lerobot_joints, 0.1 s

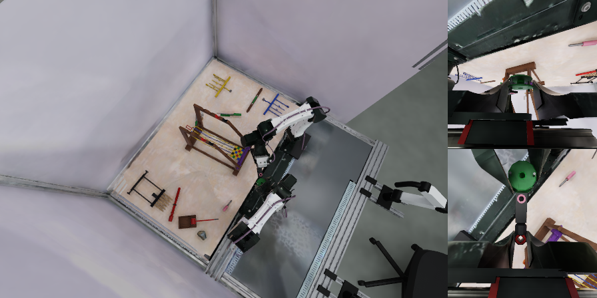R joints 53 85 69 -61 -42 -71, 102 -22 160, -45 54 -71, 78 63 -1, 25. L joints -102 76 62 -74 -14 100, 29 70 156, 21 -10 -97, 38 93 -1, 54. Camera 128 300 1298, 15 -24 -96, -84 -54 1
{"right_j1.pos": 52.9, "right_j2.pos": 85.2, "right_j3.pos": 68.5, "right_j4.pos": -60.8, "right_j5.pos": -41.7, "right_j6.pos": -71.2, "right_grip.pos": 28, "left_j1.pos": -102.3, "left_j2.pos": 75.6, "left_j3.pos": 62.5, "left_j4.pos": -74.2, "left_j5.pos": -13.6, "left_j6.pos": 100.1, "left_grip.pos": 60}

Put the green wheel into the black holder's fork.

{"right_j1.pos": 52.9, "right_j2.pos": 85.2, "right_j3.pos": 68.5, "right_j4.pos": -60.8, "right_j5.pos": -41.7, "right_j6.pos": -71.2, "right_grip.pos": 0, "left_j1.pos": -101.8, "left_j2.pos": 76.0, "left_j3.pos": 62.5, "left_j4.pos": -73.5, "left_j5.pos": -13.5, "left_j6.pos": 101.1, "left_grip.pos": 14}
